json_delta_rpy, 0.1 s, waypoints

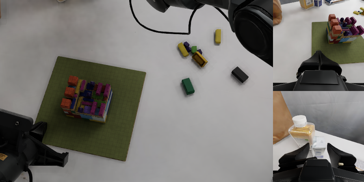R 569 -62 91, 80 37 -47, 42 -91 0, 57. L 271 132 13, 62 -39 -68, -54 -84 0, 0. Camera 8 -3 688, 39 -9 -92, -27 -96 -2

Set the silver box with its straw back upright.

{"right": {"position": {"x": 0.0, "y": 1.2, "z": -7.7}, "rotation": {"roll": -0.9, "pitch": 1.3, "yaw": -0.1}, "grip": 0.58}, "left": {"position": {"x": -3.3, "y": 3.0, "z": -4.0}, "rotation": {"roll": 1.0, "pitch": 1.9, "yaw": 0.0}}}
